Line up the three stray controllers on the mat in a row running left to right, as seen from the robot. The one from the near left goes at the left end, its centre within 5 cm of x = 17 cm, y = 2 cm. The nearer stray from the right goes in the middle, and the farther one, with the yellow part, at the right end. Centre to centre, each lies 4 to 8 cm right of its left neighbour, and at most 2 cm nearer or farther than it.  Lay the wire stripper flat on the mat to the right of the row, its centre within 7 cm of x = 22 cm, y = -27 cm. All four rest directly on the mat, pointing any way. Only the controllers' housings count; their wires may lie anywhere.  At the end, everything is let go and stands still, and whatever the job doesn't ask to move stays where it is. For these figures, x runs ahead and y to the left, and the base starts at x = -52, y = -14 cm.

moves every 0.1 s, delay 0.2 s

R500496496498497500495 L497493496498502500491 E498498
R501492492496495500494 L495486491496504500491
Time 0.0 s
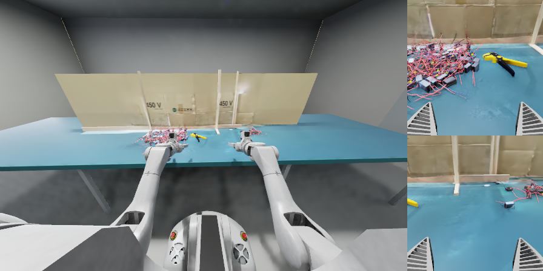C527 R563616441499543590600501500119e554597284 L452619440500543590600500500119e438596284 E500527

R504489484492489499491 L486472482492508501487
R506489477489484499494 L481464474488513501492
R514491471487481496492 L471470468486515503488
R515494468485479495495 L466481465484516505491
R515496466485478492492 L457493456480519509487e392389499
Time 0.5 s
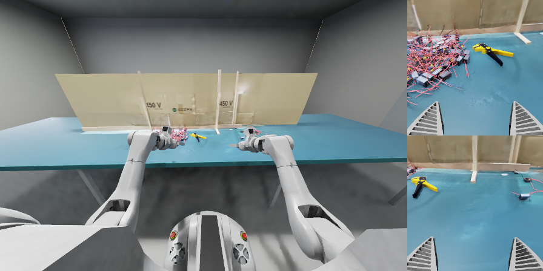C527 R562614430479557579597502525104e571592290 L449609430517556581598497482095e421584289 E500527

R519496467485478491494 L446496445476521511492e404371497
R521495468486478490492 L429494441476520513488e425364494
R524491471488479489494 L422489443477518514491e451373493
R522488472489479488492 L425481453482516514487e475397495
R520486473491478487494 L438475462486516513491e491423499
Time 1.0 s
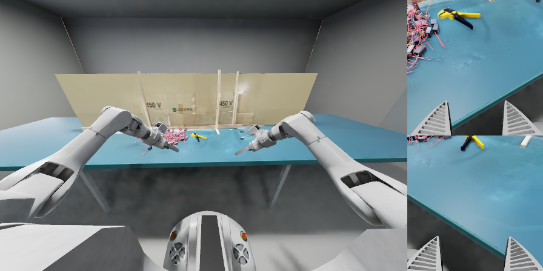C527 R563617409461581544577503564090e602573298 L441614407531582548586498448072e393547292 E500527

R519483476493478486492 L453474466488517512488e498443501
R516484475493478486494e516453511 L463476468490518512492
R513485475495477486494e514454508 L469477472492518512490
R512480477497477486500 L473484470492518513494
R509483475497477485500 L474488468492518514500
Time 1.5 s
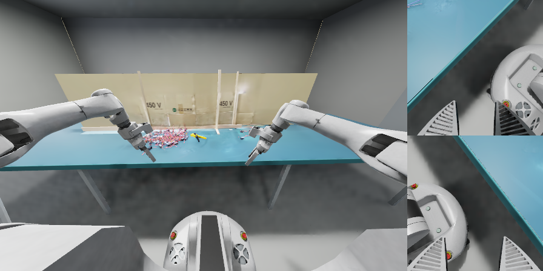C527 R570618390471595511544503590077e614550303 L418611385520597516565499424049e389517293 E500527

R506482476499476485500 L475484471493519514500
R504480482501478487500 L478479477496518513500e508452494
R502483483501481488500 L481477481498518513500e508458492
R500487489502487492500 L489478494501512509500
R499489496502492495500 L495484501502507505500
